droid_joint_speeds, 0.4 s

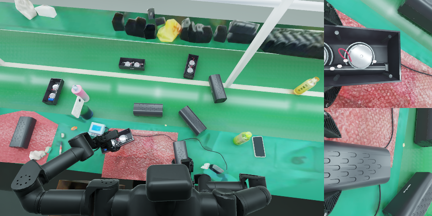R joints 157 -123 -83 -134 -58 -4 -74, 237 -112 51, 68 12 -72, 17 -99 0, 92. L joints -22 95 -50 -128 43 33 -21, 326 334 100, 26 -30 -92, -88 -46 -9, 92. Camera 79 12 1280, 39 2 -92, 5 -100 0

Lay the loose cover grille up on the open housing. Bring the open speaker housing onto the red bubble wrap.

[-0.03, -0.01, 0.00, -0.02, -0.01, 0.09, 0.05, 0.32, 0.12, 0.27, -0.24, -0.31, -0.05, -0.24, 0.29, 0.38]
